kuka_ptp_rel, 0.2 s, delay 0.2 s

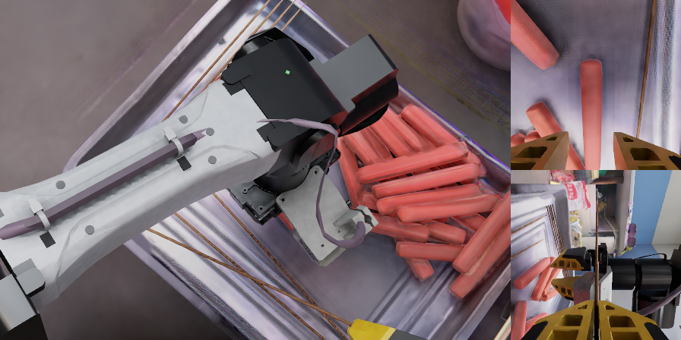R joints -3 56 9 42 -78 -93, 200 -75 382, 25 97 -1, 1 1 100, 1. L joints -29 108 93 -76 2 85, 304 56 309, -3 -1 -100, -91 40 2, 28. Camera 146 2 1001, 23 11 -97, 43 -90 0

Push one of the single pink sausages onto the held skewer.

R: GRIP(0.0)
L: PTP_REL {A1 0.11, A2 0.11, A3 -1.50, A4 1.70, A5 0.00, A6 0.10}
L: GRIP(29.3)
